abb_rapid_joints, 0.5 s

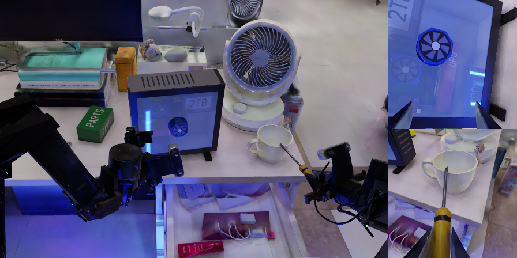R joints -20 88 29 27 -45 -24, 366 -303 87, 78 46 -42, 51 -86 0, 18. L joints -41 105 33 62 -29 69, 384 86 115, 96 -19 -19, -23 -25 -94, 65. Camera -246 -40 699, 77 4 -64, 9 -99 5
T_ROB_R: MoveAbsJ [-20.2,88.3,29.0,27.0,-44.8,-24.5], vmax, fine, tool0;
T_ROB_R: g_MoveTo 17.6;
T_ROB_L: MoveAbsJ [-41.4,104.9,32.9,61.7,-29.4,69.4], vmax, fine, tool0;
T_ROB_L: g_MoveTo 64.8;

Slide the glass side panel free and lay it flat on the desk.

T_ROB_R: g_MoveTo 0.0;
T_ROB_L: MoveAbsJ [-48.1,113.8,41.3,69.8,-39.6,82.3], vmax, fine, tool0;
T_ROB_L: g_MoveTo 66.2;
